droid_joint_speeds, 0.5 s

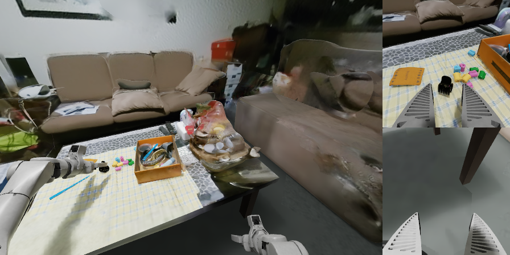R joints -69 -1 1 -103 -1 -54 1, 422 -243 -159, 50 -1 -86, 0 -100 2, 119. L joints 37 39 -9 -77 -20 46 -21, 672 536 92, 76 2 -65, 1 -100 -2, 70. Base. Camera 37 25 695, 86 0 -50, 0 -100 0

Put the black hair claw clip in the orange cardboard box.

[0.00, 0.00, 0.00, 0.00, 0.00, 0.00, 0.00, 0.01, -0.06, -0.01, 0.04, 0.14, 0.03, -0.08, -0.01, 0.40, 0.000, 0.000, 0.000]
